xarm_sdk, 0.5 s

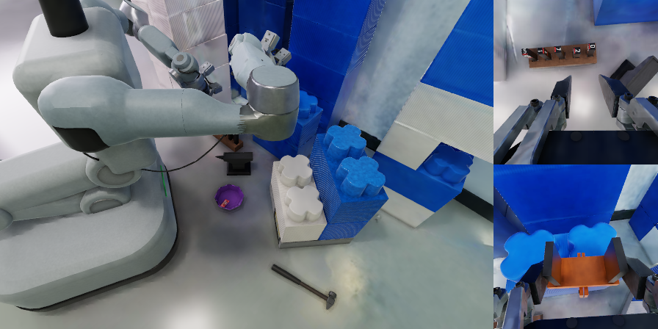R 610 102 461, 69 25 -68, 34 -94 1, 73. L 341 247 275, 34 14 -93, 38 -93 0, 34. Camera 160 -642 1022, 21 58 -79, 94 -35 0
right.set_servo_cartesian([609.7, 101.9, 460.9, 179.2, -47.1, 20.8])
right.set_gripper_position(611)
left.set_servo_cartesian([340.6, 246.7, 275.4, -179.9, -21.8, 22.3])
left.set_gripper_position(281)

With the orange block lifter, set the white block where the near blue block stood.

right.set_servo_cartesian([619.4, 134.2, 458.5, 179.5, -47.2, 23.4])
right.set_gripper_position(596)
left.set_servo_cartesian([340.6, 246.8, 275.4, -180.0, -21.9, 22.3])
